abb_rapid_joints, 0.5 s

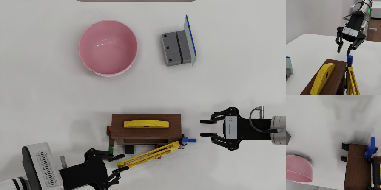R joints 20 100 -87 -47 -83 -85 237, 314 -133 144, 11 87 -49, -98 0 -22, 20. L joints 3 -88 132 93 -116 -33 98, 238 54 145, 31 -81 -50, -94 -35 0, 19. Camera 165 5 950, 27 0 -96, 0 -100 0
T_ROB_R: MoveAbsJ [19.7,100.0,-87.3,-47.0,-82.9,-84.7,236.8], vmax, fine, tool0;
T_ROB_R: g_MoveTo 20.2;
T_ROB_L: MoveAbsJ [3.1,-88.1,132.4,93.1,-116.2,-32.6,97.5], vmax, fine, tool0;
T_ROB_L: g_MoveTo 19.2;

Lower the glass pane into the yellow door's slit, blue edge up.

T_ROB_R: MoveAbsJ [36.1,94.2,-99.5,-56.7,-98.0,-77.5,239.8], vmax, fine, tool0;
T_ROB_R: g_MoveTo 19.2;
T_ROB_L: MoveAbsJ [3.2,-88.0,132.4,93.2,-116.1,-32.7,97.6], vmax, fine, tool0;
T_ROB_L: g_MoveTo 19.3;
